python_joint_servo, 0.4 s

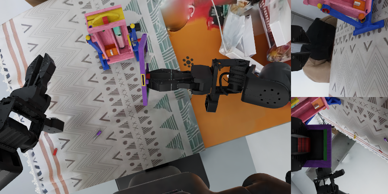R joints -86 -94 118 -134 72 -9 -26, 312 -90 229, 31 94 -13, -54 29 79, 32. L joints -89 83 -92 -142 -61 -9 -52, 465 196 230, 80 -23 -55, 13 97 -22, 18. Camera 271 -55 808, -1 -1 -100, -31 -95 1
right.servo_j([-1.508, -1.632, 2.063, -2.334, 1.263, -0.149, -0.447])
right.gripper.move(0.032)
left.servo_j([-1.555, 1.443, -1.613, -2.475, -1.073, -0.161, -0.912])
left.gripper.move(0.018)

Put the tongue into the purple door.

right.servo_j([-1.535, -1.626, 2.027, -2.326, 1.308, -0.226, -0.413])
right.gripper.move(0.000)
left.gripper.move(0.019)
